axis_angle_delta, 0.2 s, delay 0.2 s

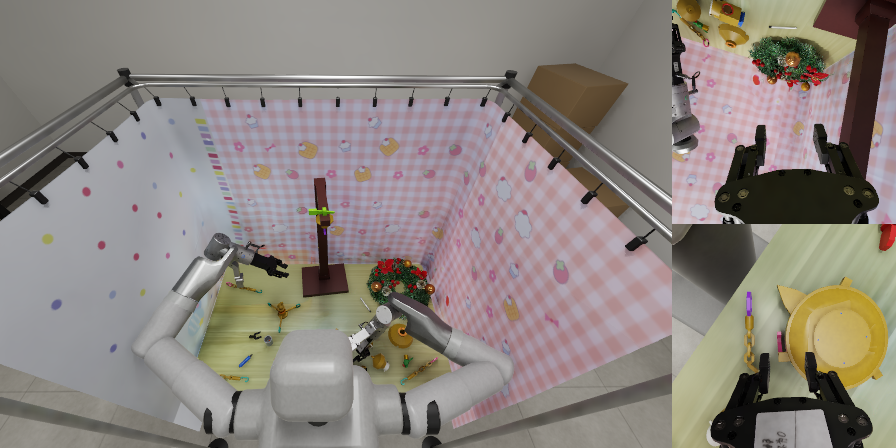R 219 -98 127, -26 46 -85, 80 59 7, 32. L 460 164 312, 5 -78 -63, 94 25 -23, 43. Camera -113 -31 1173, 69 0 -72, 0 -100 1

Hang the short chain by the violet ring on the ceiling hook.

right position: -3.2 0.0 -4.3; rotation: -0.64 -0.05 0.77 7.8; gripper: 3.2
left position: -0.2 0.7 -2.9; rotation: 0.82 -0.12 -0.55 9.1; gripper: 4.4
